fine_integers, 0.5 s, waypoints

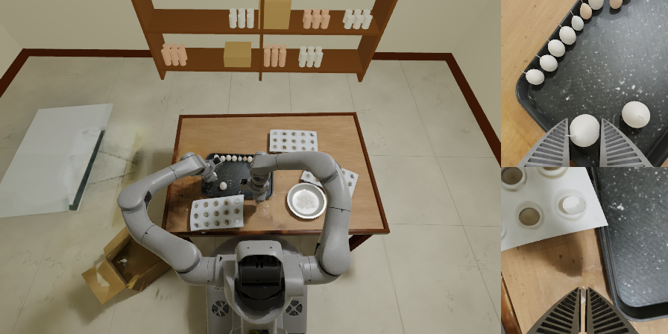R 416 -18 63, 0 -1 -100, 97 -25 0, 6. L 576 235 75, 37 -8 -93, -78 -56 -26, 40. Camera -145 17 1382, 51 1 -86, -1 -100 -1
41553,-1827,6336,24834,19192,-121,635,57632,23529,7528,-26307,14122,-5571,3960

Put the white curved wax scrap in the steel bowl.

41514,-1673,7192,24910,19176,-115,439,53784,23619,5333,-26165,14477,-5588,3274
